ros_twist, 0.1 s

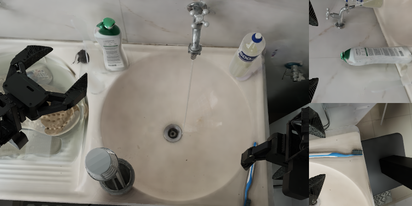R 252 -281 75, -32 18 -93, 25 96 10, 72. L 474 174 302, 77 -52 -36, 56 83 0, 94. Camera 208 -8 997, 23 1 -97, 4 -100 0

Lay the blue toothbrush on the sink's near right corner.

right_twist: {linear: {x: -0.008, y: 0.007, z: 0.180}, angular: {x: 0.00, y: 0.00, z: 0.00}}
right_gripper: {position: 0.076}
left_twist: {linear: {x: 0.000, y: 0.000, z: 0.000}, angular: {x: 0.00, y: 0.00, z: 0.00}}
left_gripper: {position: 0.094}
